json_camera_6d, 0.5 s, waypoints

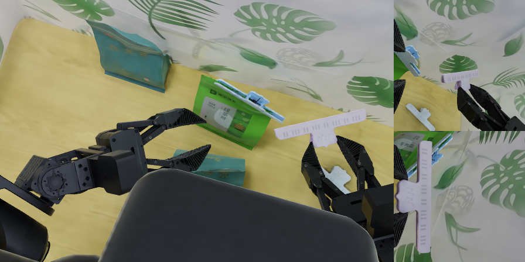R 212 22 812, -20 -73 66, 97 -24 3, 41. L 9 6 770, 83 -22 51, 18 97 14, 36. Camera 1078, 0 -20 -98
{"right": {"position": [0.212, 0.022, 0.812], "rotation": [-0.133, -0.645, -0.753, 0.971, -0.237, 0.031], "gripper": 0.041}, "left": {"position": [0.009, 0.006, 0.770], "rotation": [0.528, 0.023, -0.849, 0.178, 0.974, 0.137], "gripper": 0.036}}

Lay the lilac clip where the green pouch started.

{"right": {"position": [0.121, 0.008, 0.799], "rotation": [-0.091, -0.631, -0.770, 0.977, -0.205, 0.053], "gripper": 0.000}, "left": {"position": [0.011, 0.001, 0.765], "rotation": [0.525, 0.027, -0.851, 0.195, 0.969, 0.152], "gripper": 0.036}}
